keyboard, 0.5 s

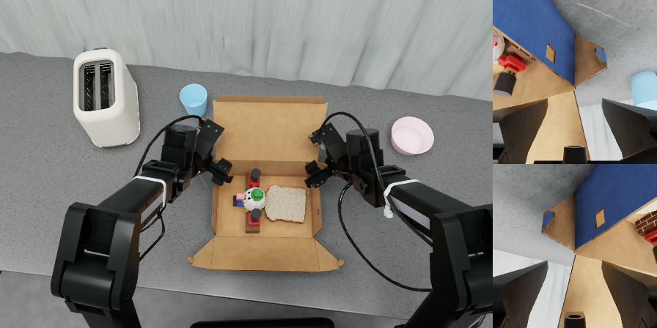R 187 832 373, -34 77 54, -85 0 -53, 63. L -72 829 378, 36 77 53, -83 1 55, 63. Camera 956, 1 92 40, 100 -1 0

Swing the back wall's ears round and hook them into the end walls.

R> d1 f27 s4 e5 L> f28 s3 q4
